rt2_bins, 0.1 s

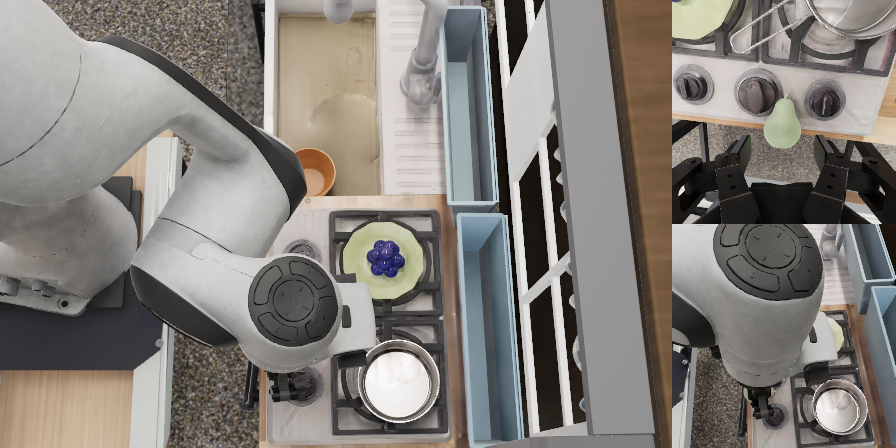R 249 -137 73, -11 6 -99, 11 -99 -7, 56. Camera 318 -285 1027, 0 29 -96, 100 -1 0

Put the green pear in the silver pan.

0 128 128 125 128 128 128 86
